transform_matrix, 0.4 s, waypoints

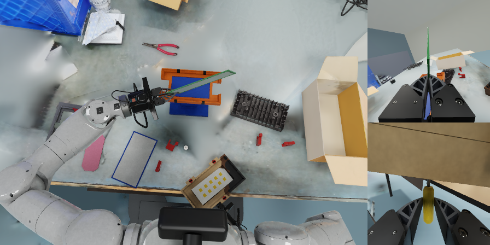R 118 -76 -67, 73 65 -22, 68 -72 13, 22. L 463 67 247, 35 -94 -2, -90 -33 -29, 3. Camera 99 18 1038, 31 2 -95, 5 -100 0
right matrix: 0.071 0.684 0.726 0.118 0.246 -0.718 0.651 -0.076 0.967 0.132 -0.220 -0.067; gripper: 0.022
left matrix: -0.262 -0.899 0.352 0.463 -0.123 -0.330 -0.936 0.067 0.957 -0.288 -0.024 0.247; gripper: 0.003

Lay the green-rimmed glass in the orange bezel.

right matrix: 0.075 0.693 0.717 0.118 0.252 -0.709 0.659 -0.076 0.965 0.132 -0.228 -0.067; gripper: 0.000
left matrix: -0.621 -0.667 0.412 0.504 -0.300 -0.283 -0.911 0.085 0.724 -0.689 -0.024 0.241; gripper: 0.000
